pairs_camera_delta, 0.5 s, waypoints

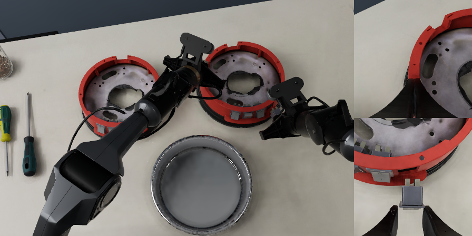R 257 9 856, -10 1 99, 92 -38 10, 24. L 70 -138 911, 39 -36 85, 88 42 -23, 0. Camera 852, -4 -43 -90

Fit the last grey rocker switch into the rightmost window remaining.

R: position x=-4 y=-5 z=+2 rotation rx=+0.4 ry=-0.8 rz=-0.3 grip=-24 | L: position x=+0 y=+0 z=+0 rotation rx=+0.1 ry=+0.1 rz=+0.0
